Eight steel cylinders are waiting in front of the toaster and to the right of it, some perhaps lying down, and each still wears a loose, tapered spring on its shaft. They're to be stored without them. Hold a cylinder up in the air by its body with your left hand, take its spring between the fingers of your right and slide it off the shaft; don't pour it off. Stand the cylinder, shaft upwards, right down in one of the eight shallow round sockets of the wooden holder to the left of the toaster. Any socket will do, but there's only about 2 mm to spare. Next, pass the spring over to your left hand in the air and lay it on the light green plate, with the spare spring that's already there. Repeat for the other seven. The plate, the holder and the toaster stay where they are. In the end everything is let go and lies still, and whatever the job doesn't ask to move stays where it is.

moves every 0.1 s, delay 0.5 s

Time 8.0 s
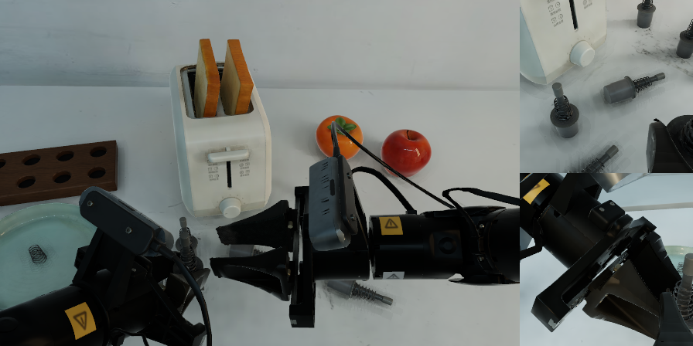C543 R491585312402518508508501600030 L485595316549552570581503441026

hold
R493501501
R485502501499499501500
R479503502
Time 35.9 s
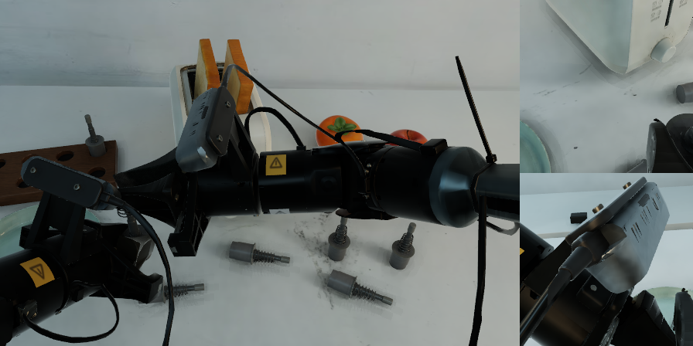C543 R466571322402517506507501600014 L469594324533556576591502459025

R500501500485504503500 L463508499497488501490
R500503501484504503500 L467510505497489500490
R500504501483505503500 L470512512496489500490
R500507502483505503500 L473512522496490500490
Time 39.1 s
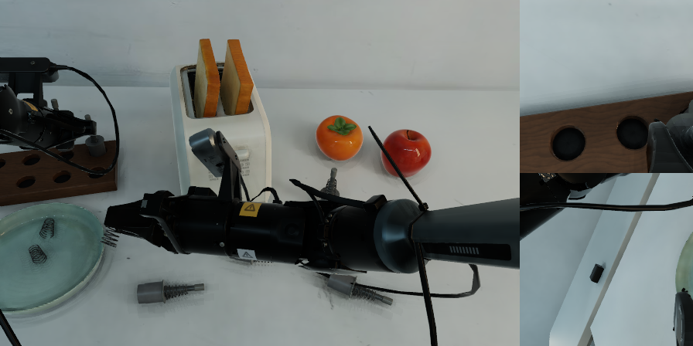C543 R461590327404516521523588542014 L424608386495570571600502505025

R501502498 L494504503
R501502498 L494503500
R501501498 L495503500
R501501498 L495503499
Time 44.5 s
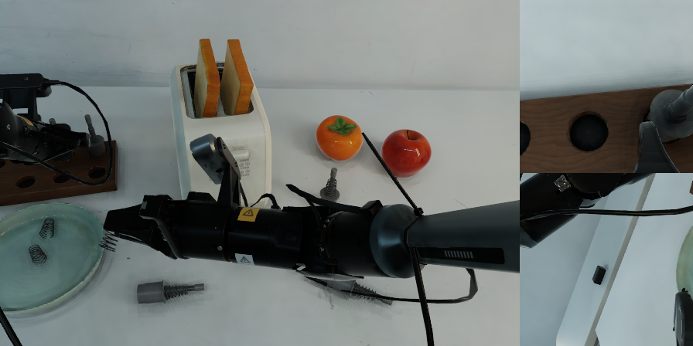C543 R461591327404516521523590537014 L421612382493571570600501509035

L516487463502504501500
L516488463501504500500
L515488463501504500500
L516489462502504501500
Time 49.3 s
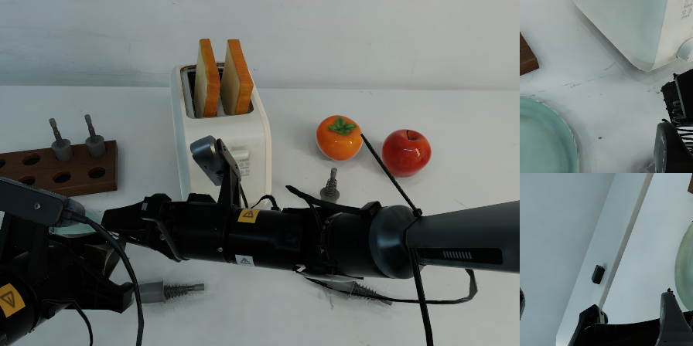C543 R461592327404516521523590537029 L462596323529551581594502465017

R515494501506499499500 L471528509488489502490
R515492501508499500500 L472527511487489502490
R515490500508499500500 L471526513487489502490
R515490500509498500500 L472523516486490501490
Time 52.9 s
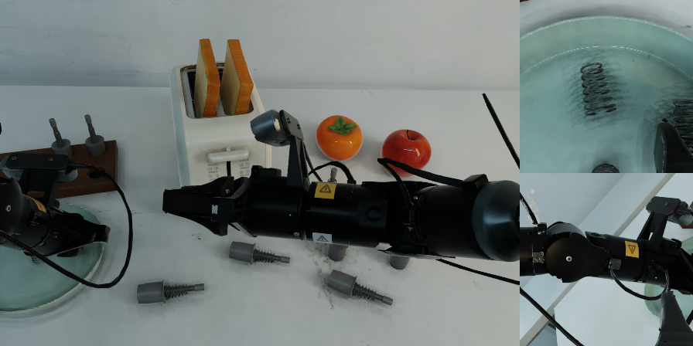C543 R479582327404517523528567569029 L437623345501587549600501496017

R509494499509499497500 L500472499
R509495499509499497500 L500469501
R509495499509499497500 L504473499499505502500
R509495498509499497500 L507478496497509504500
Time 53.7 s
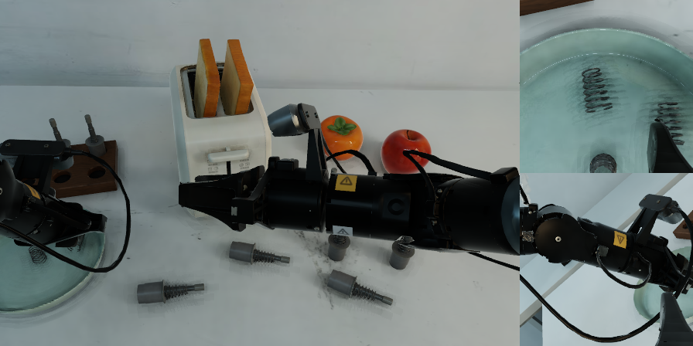C543 R484579327404517524529555578029 L437616344500588548600502495025

R510497498509499497500 L511490491492520512508
R509497498509499497500 L511492490492520512500
R509497498509499497500 L511493491491520512506
R509497498508499497500 L511494491491520512500
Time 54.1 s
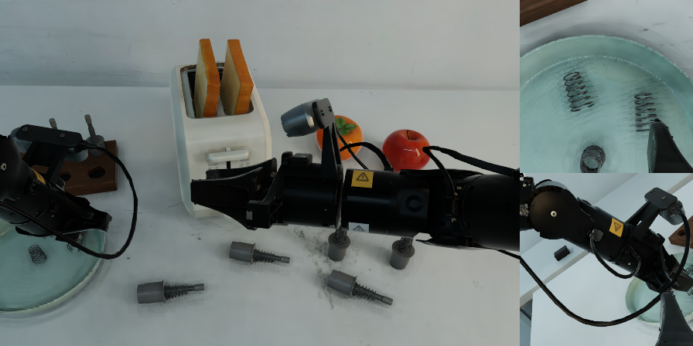C543 R487577327404516524529547584029 L442613342501592540597509478028

R510497498508498497500 L512495491491520511500
R510497498508498497500 L513496490490520511500
R510497498508498497500 L515496490491520511500
R509498498509499498500 L517496489491520511500
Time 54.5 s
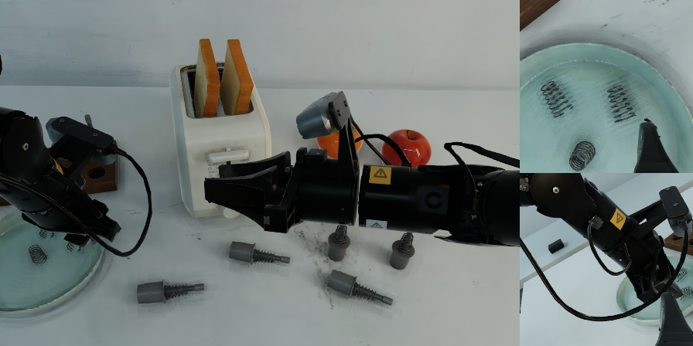C543 R490576326405517524529537588029 L446610339498595532588517455038

R509498498509499498500 L519495488491520511500
R509498498509499497500 L521495488491520511500
R510498499508499497500 L523495486491521511500
R510498498508498497500 L523495485492521510500
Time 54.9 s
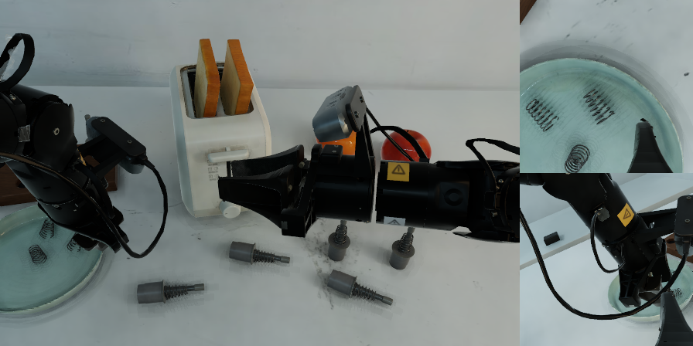C543 R494574326405517524528527592029 L451609337494597524572521434039

R509499498507498497500 L524496484492521510500
R507500498506499498500 L522496485493519509500
R505500499504499498500 L515497488494514508500
R504501499503499498500 L511499490495511507500
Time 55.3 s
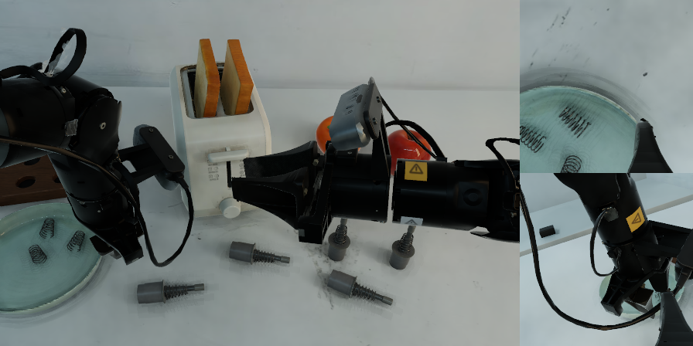C543 R497573325405517525528517595029 L459607334488598518552521417039

R503500499503500499500 L509500491496510506500
R503500499503500499500 L508501492496509506500
R503500500 L507501493496508505500
R502500501 L503500495497505504500
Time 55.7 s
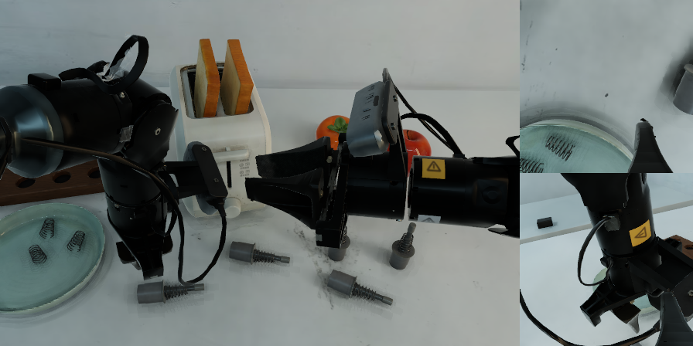C543 R500573325405518524526509596029 L468607329484598514530519406039

R502501500501500499500 L501501497498504503500
R502501500502499499500 L500503498499503503500
R503501500 L500506498498503503500
R503500499502499499500 L500507497498503503500
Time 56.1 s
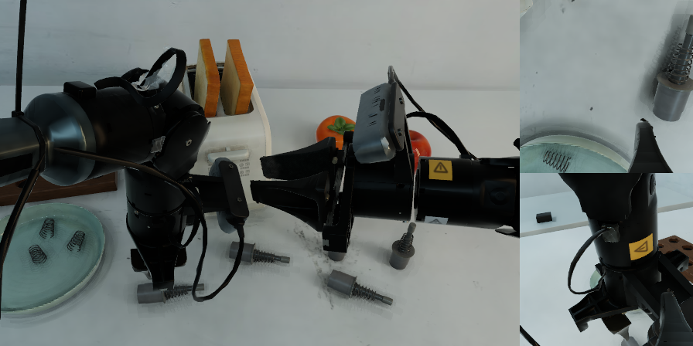C543 R501572324405518524526505597029 L472607327480597512519516403039

L499505498499502503500
L498503498
L498502499
L497501499
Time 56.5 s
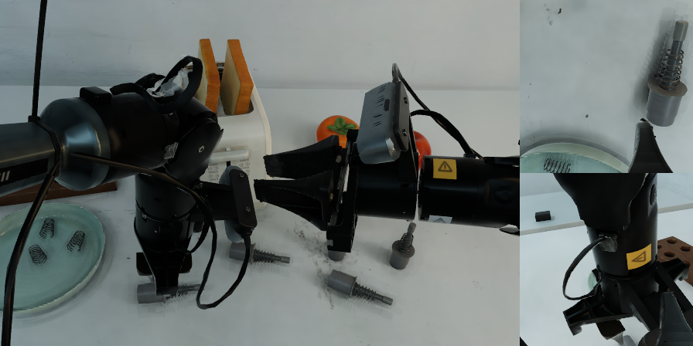C543 R502572324405518524525503597029 L473608326479597512515515402039

L497501499
L498501499
L498500499
hold
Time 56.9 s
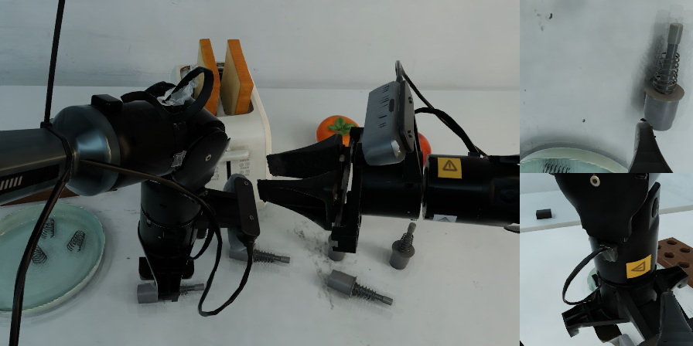C543 R502572324405518524524501597029 L473610325478597512512515402039

hold
L496511501
R500501501 L493521502
L491531504499499500500
L491536506
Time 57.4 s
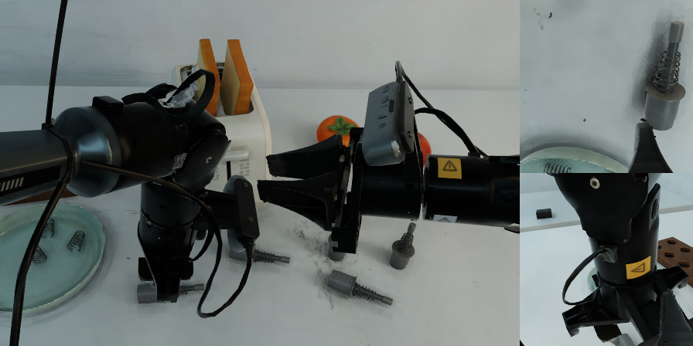C543 R502572324405518524524501597029 L473610326477597512512515402039

L492530506
L495522505
L497512504
L498506504
L498503503501498500461
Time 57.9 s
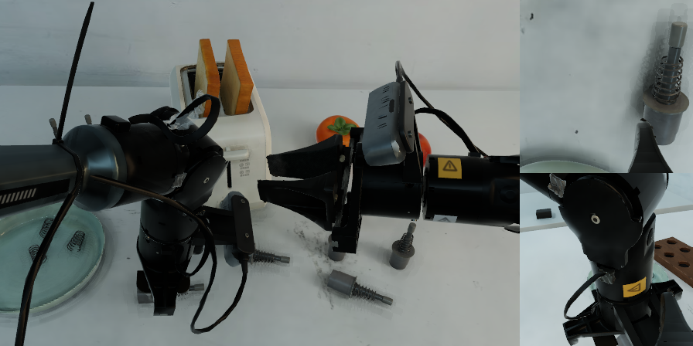C543 R502572324405518524525501597029 L471618325476597510511513401039

L498501502501498500461
L498501501500498500476
L498501501500499500476
L498501501500499500476
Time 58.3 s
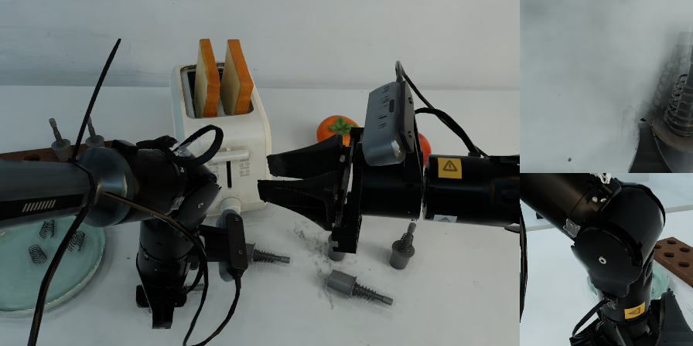C543 R502572324405518524525501597029 L470624326476597510511513401039

R496501499500499500500 L498492500501498499490
R492501498500497500500 L498484500502498498490
R490501498500497500500 L498477500506495493490
R488500498500496501500 L498470499509493489490
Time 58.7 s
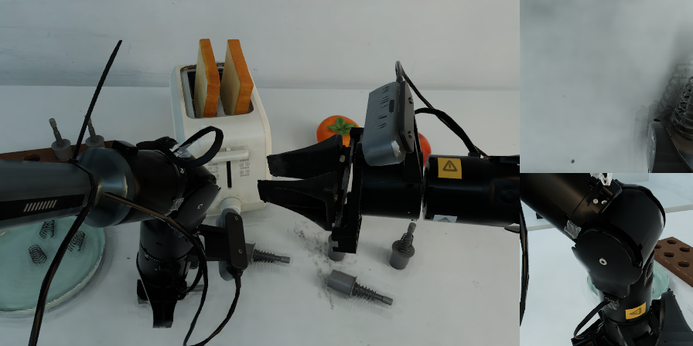C543 R502572324405518524525502597029 L470624326476597511511514402025

R487500497501496501500 L500470500513491485490
R486500497501496501500 L502474502515490482490
R485500498501495501500 L503478502516489481490
R484499498501495502500 L504480503516488480490
R483499498501495502500 L505482504516488480490
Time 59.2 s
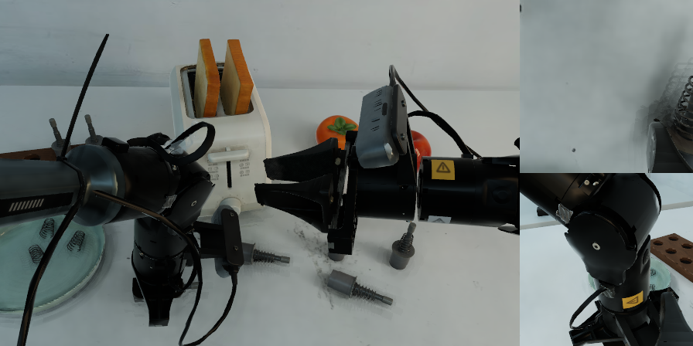C543 R501574324404519522523502597029 L468621326479597513515517403026

R483500497501495502500 L505482504516489479490
R482500498501495502500 L505483505516489479490
R482500498501495502500 L505483506517489479490
R483499498501495502500 L506483506517489479490
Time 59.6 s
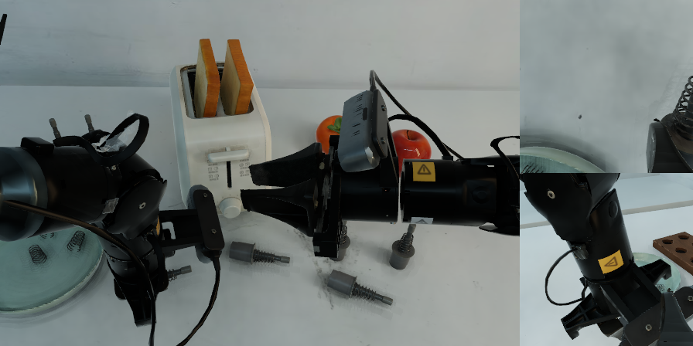C543 R497576324404519518519504598029 L467615325494596527531528409026

R483499498502495502500 L506483507517489479490
R483499498502496502500 L506483508516489478490
R482499497502496501500 L506483508516489478490
R482499497502496501500 L505481508517489478490
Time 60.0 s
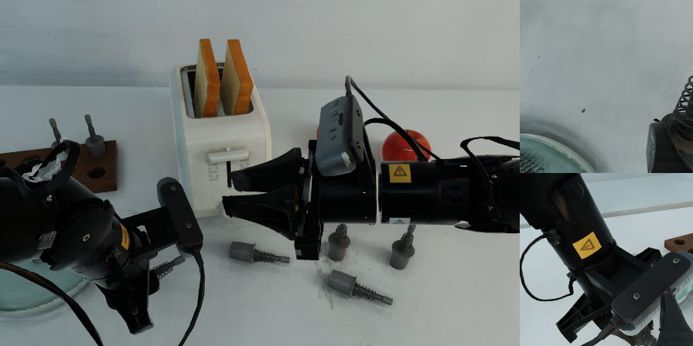C543 R492578324403519514515505599029 L467614324507592539546532417026

R483499498502496502500 L504479508517489478490
R483501499501496501500 L503476508518489478490
R483500499502497501500 L502474509518489478490
R483499499502497501500 L500471509518489478490
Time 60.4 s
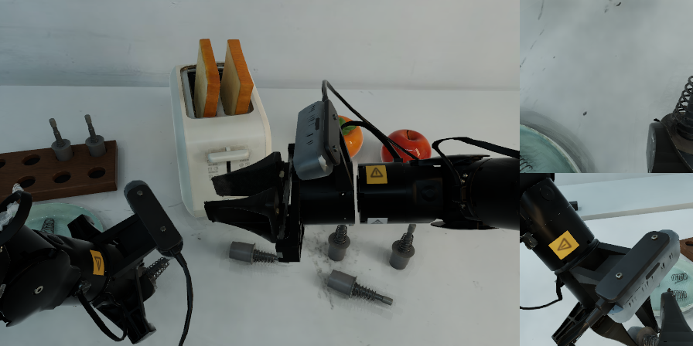C543 R488580324402519509511505599029 L467613324519583553561532428026

R483500498502496501500 L499468508518489477490
R483501500502497501500 L497466507519490477490
R483501499502497501500 L496465507519490477490
R484501498502497501500 L495464507518491479490
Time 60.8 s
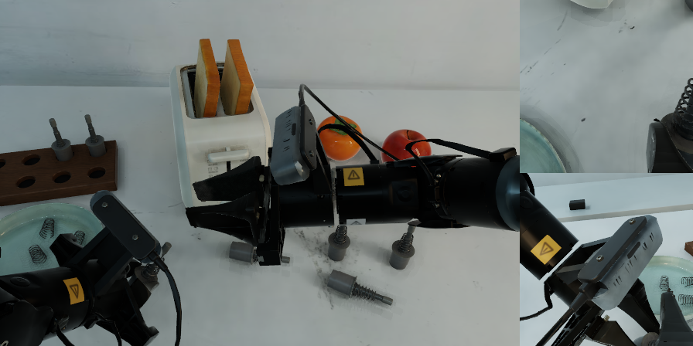C543 R483582324402519506507504600029 L467612324528570566574528439026

R486500499502498501500 L495465507517492481490
R488499499 L494469506515493484490
R491497500 L496475506511495489490
R492496500 L496479505509495491490
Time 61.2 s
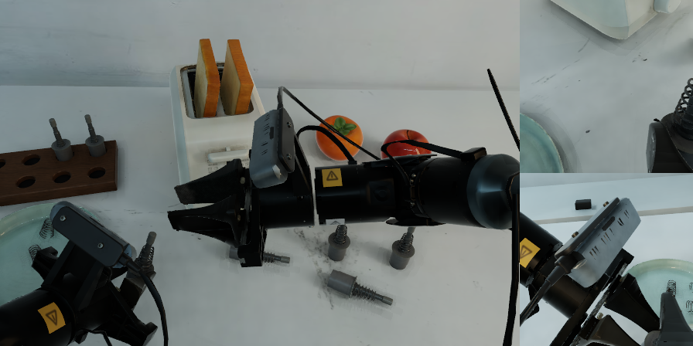C543 R479583324402519503503504600029 L467607324533553578585519451026

R492496501502500501500 L495481505509496491490
R491498501 L494480504509495491490
R491498502502500501500 L495480504510496490490
R491498502 L495480504510496491490
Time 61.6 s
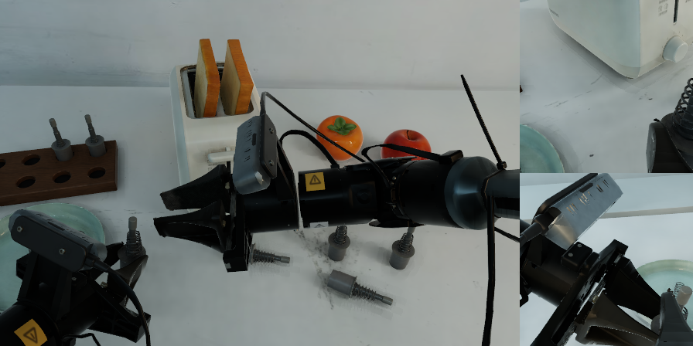C543 R476585323402519500501504600029 L466601324535537586590510458026

R493496502 L496483504508497493490
R495496501 L497485505506497496490
R496495501 L498488505504498497490
R496495502 L498489504504498498490
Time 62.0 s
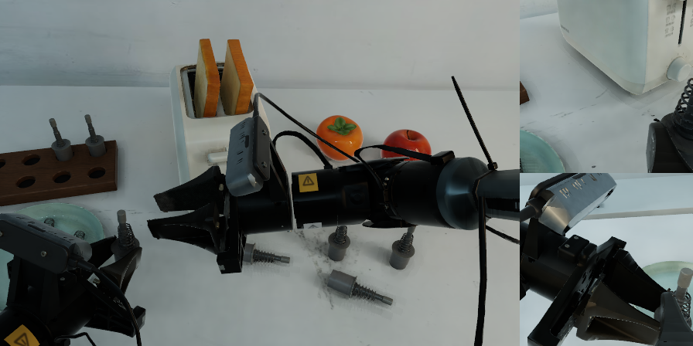C543 R474585323402519499500503600029 L465598324535530589592506462026

R496496502 L498489504504498498490
R496496501 L499489504504499498490
R497496501 L499489504504499498490
R498497501 L499490503504499499490
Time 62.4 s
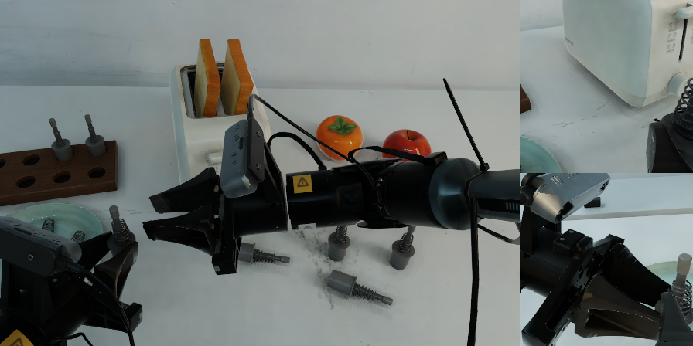C543 R473586323402518499500503600029 L464597324534526590593503464026

R499498501 L500492503503500499490
L500494502
L501496501
L501498500
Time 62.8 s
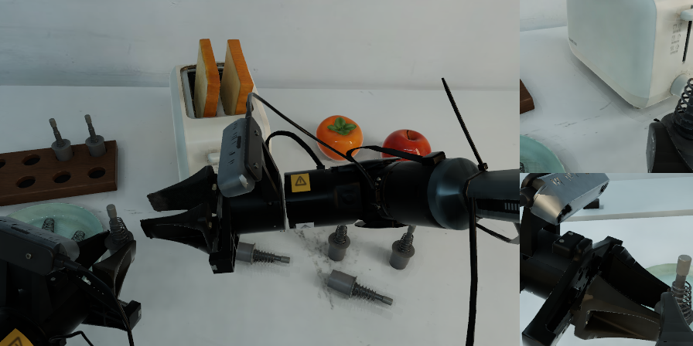C543 R472585323402518500500502600029 L464596325534525591593503465026

hold
hold
hold
R492502500
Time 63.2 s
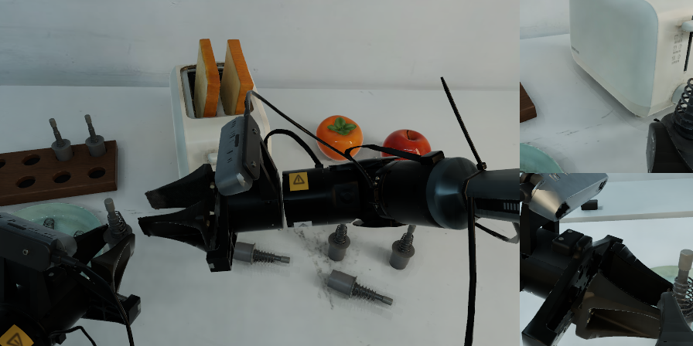C543 R472585323402518500500502600029 L463595325533523591594503465026

R484504501
R477505501
R474507501
R478506501
R482505501
R490503501498500500481
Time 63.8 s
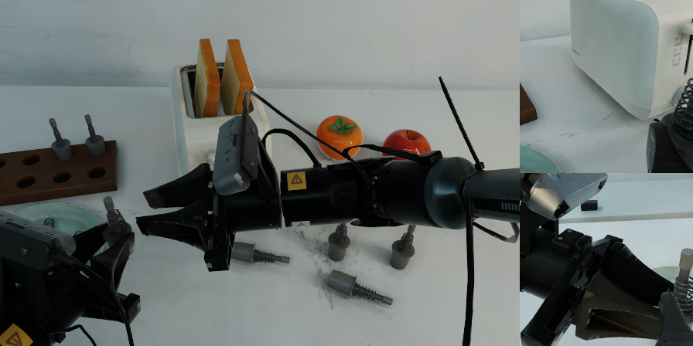C543 R470585323402518500500501600029 L463594325533523592594503465026

R496502501498500500481
R499501501498500500490
R500502500498500500495
hold
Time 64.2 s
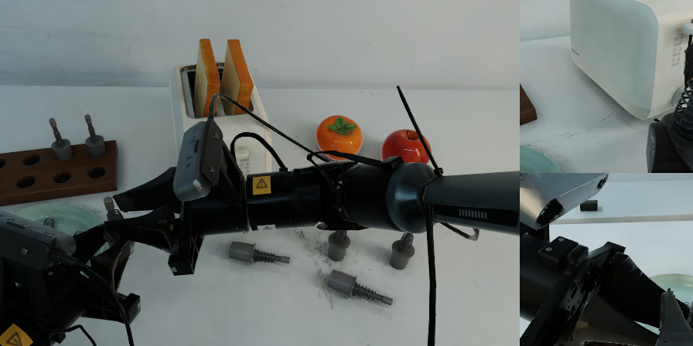C543 R462587323402518500500500600029 L463594325533523591594503465026

hold
R500495499498499500506
R500489498
R502480499
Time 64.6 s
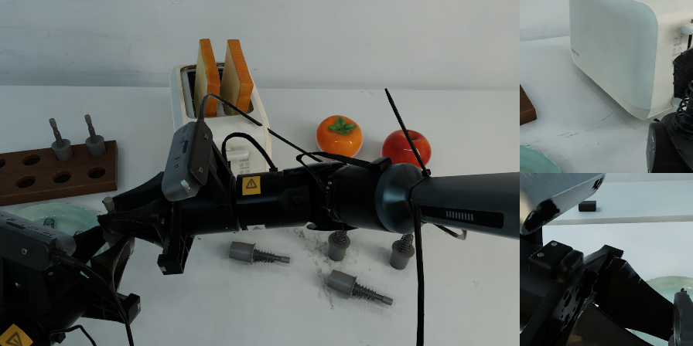C543 R461587324402518500500500600015 L463594325533523591594503465026

R503473499
R503464500
R503460500
R503461501
R504464502502501499500
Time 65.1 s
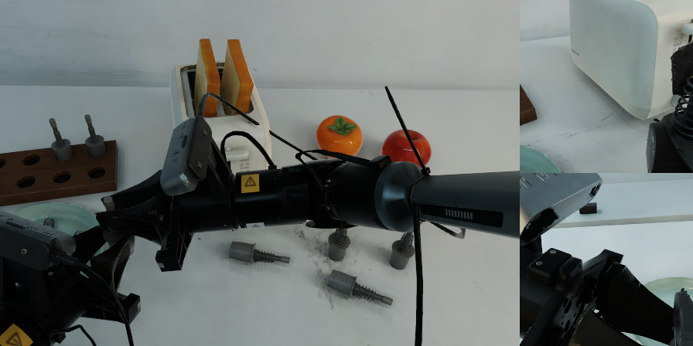C543 R461585324402518499500504600014 L463594325533523592594503465026

R502478501499502499500 L493501504
R501490500496503499500 L486501508500499500490
R500498502492503500500 L477503515499497500490
R499501501489504500500 L472505520498495501490
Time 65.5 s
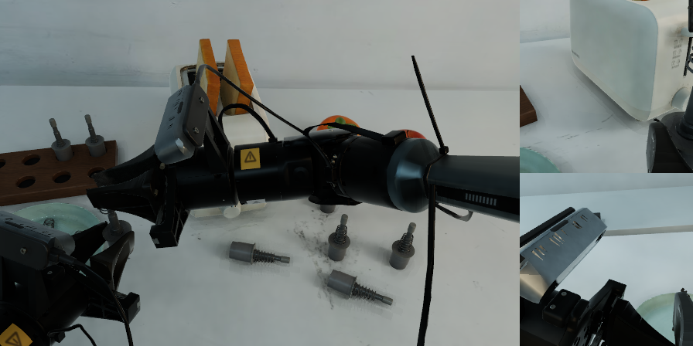C543 R461574324401517498499504600014 L463594326533522592594503465026

R498503501486504501500 L469507525497493501490
R498505502485505501500 L469509527497491501490
R498507503483505501500 L469512528496490501490
R498510503483506501500 L469514529495489501490
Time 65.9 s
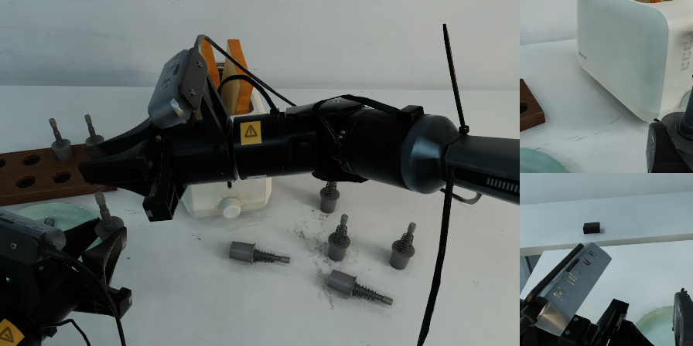C543 R461569324401517500501507600014 L459594328532522592594503467026

R499512503482506500500 L467514529495488501490
R499512503482505500500 L465513528495487500490
R499513503482505500500 L463513528495487500490
R499513503482505500500 L463513527494486500490
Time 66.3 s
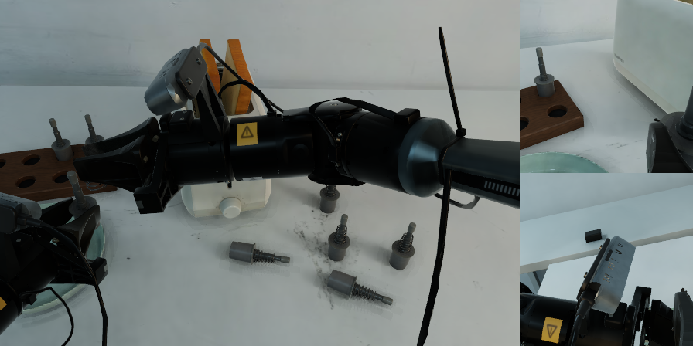C543 R460569324401515501505522597014 L449594337523523595597503475026

R499514503483505500500 L463513527494487501490
R499514503483505501500 L464513528495488501490
R500515503483505501500 L464512528495489500490
R500515503482505500500 L464511528496489500490
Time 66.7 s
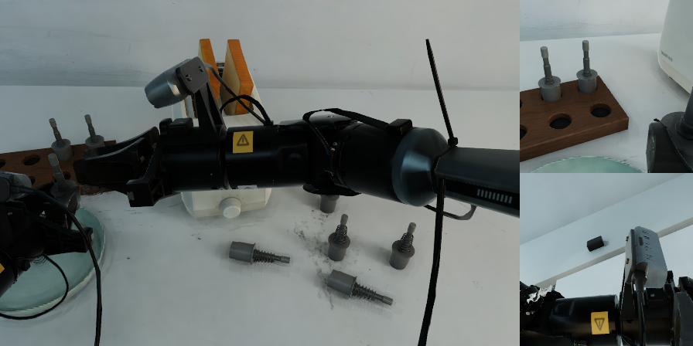C543 R459571325401515504510541591014 L439597346512526596599503487026

R499515502482504500500 L464510528496489500490
R499514502483504500500 L464510527496489500490
R498514502483505501500 L464510527496490499490
R498515502483505501500 L464510526496491499490
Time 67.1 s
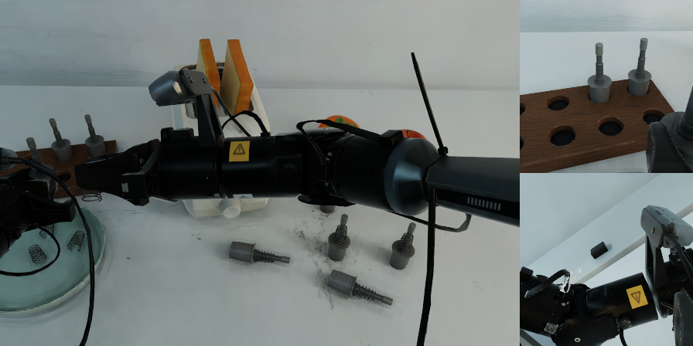C543 R458574326401514507514557581014 L428600356499530595600503500026

R498515502483505501500 L463511526497491499490
R498515503483505500500 L464511525497491499490
R499511502488504500500 L475510516497493499490
R499510502490503500500 L478510514497495499490
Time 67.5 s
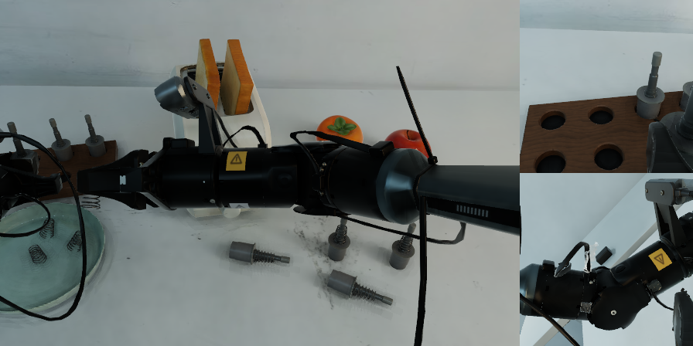C543 R457577327401514509516571568014 L417601366489532594599503510026

R499509501491503500500 L479511514498495499490
R500510501491503500500 L479511514498495499490
R500509500493502499500 L484509509498496499490
R501508500495502499500 L487509508498497499490
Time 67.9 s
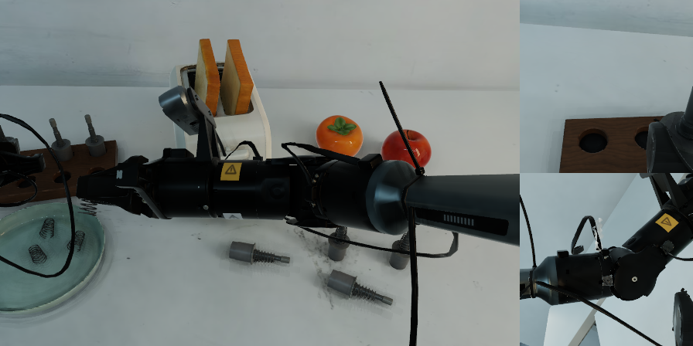C543 R456580328402514512518582554014 L407603374481534592598503519026

R501507500496501499500 L489509507498497499490
R501507500496501499500 L490510507
R500507500496501499500 L490510506
R500506500497501499500 L491509505
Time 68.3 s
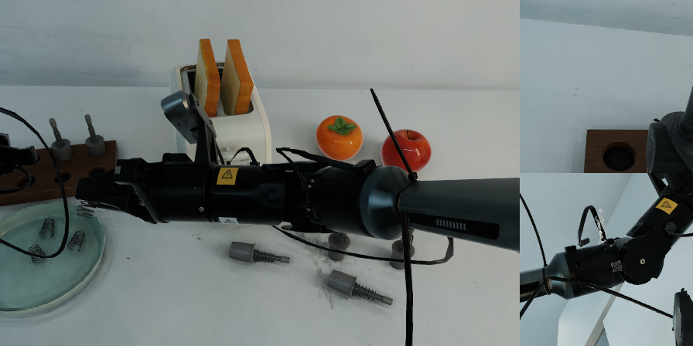C543 R456581328402514513519587546014 L401606378478535591597502523026

R500505500497501499500 L491508505
R501505500 L492508505499498500490
R501504500498501499500 L493507505
R501504500 L496506503
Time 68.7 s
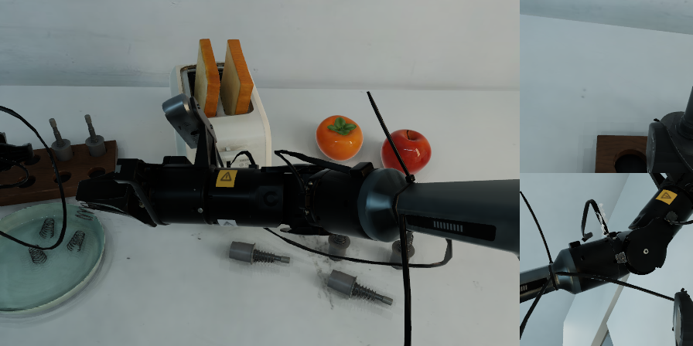C543 R455582328402515514519589542014 L399607381477536590597502524026

R501503500 L497505501
R501503499 L497504499
R501503499 L497504499
R501502499 L497504499
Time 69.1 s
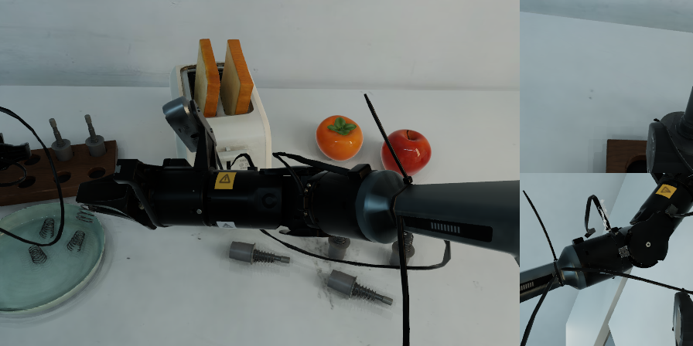C543 R455583329402515514520590539014 L397609383476536590597502525026

L497504499
L497503499
L498502500
hold
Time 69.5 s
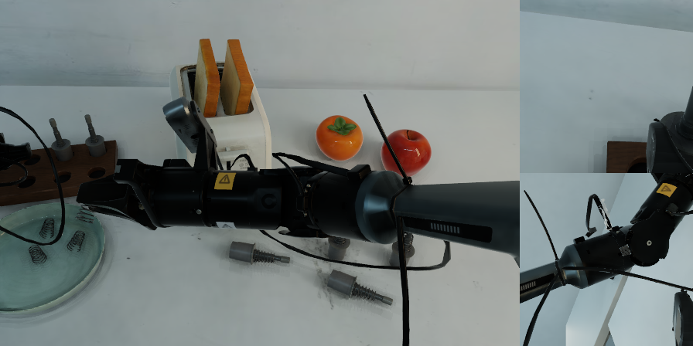C543 R455584329402516515520590539014 L396609383476536590597502525026

hold
hold
hold
L497505500
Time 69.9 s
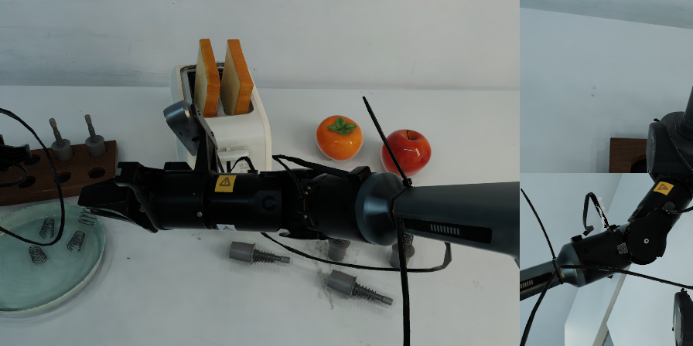C543 R456584328402517515521590538014 L396610383475537590597502526026

L494510500500499500490
L494508500
L495507501
L496505502
L497502502
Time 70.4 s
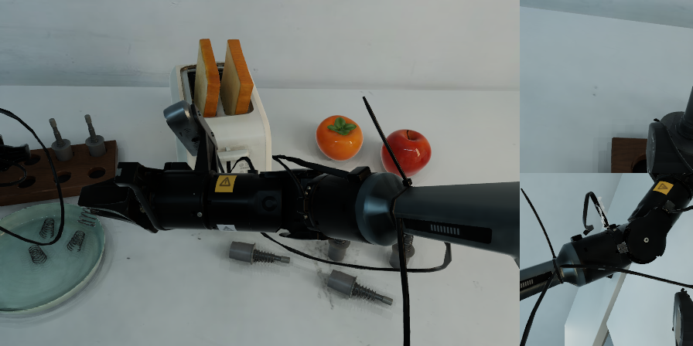C543 R456584328402517515521590538014 L395611383475537589596502527026

L499502502
L500502503
L501501504
L501502504
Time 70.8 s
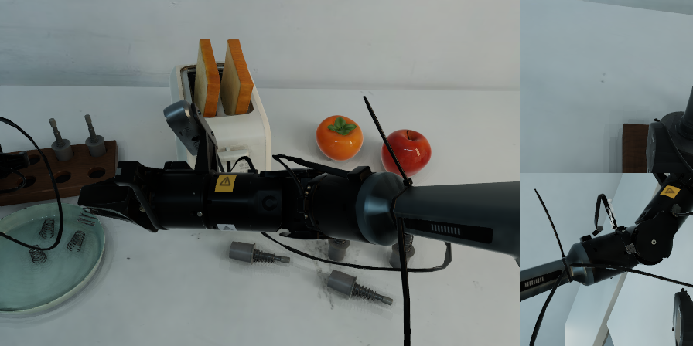C543 R456584328402516515521590538014 L393615383474539588596502528026

L501502503
L501503503
L501505502
L502507502
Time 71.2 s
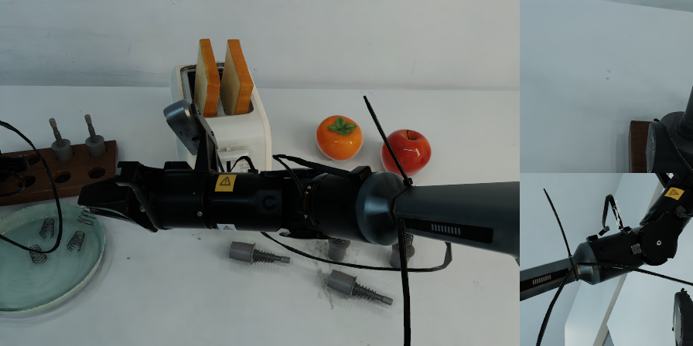C543 R456584328402516515521590538014 L392616383473538589596502528026

L502506501
L502506500
L502506500
L502506500
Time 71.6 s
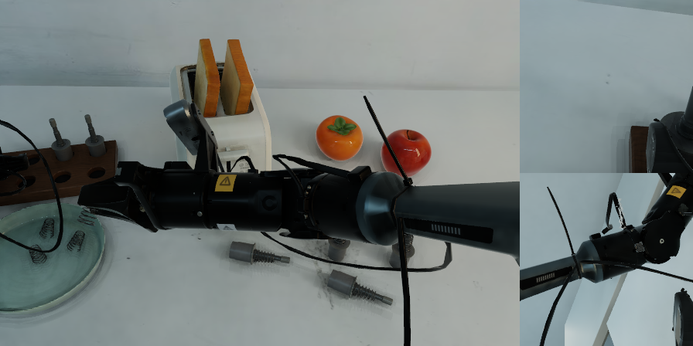C543 R456584328402516515521590538014 L392616384473537589596502528026

L502506500
L502506499
L502506499
L501505499
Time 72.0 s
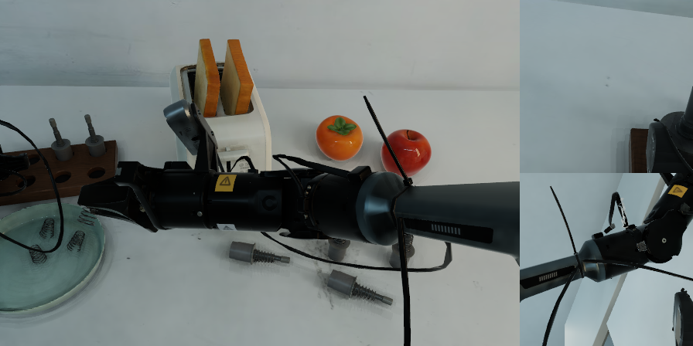C543 R456584328402516515521590538014 L392616385473536589596502528026

L501505499
L501504499
L501503499
L501503499
L500503499
L500502499
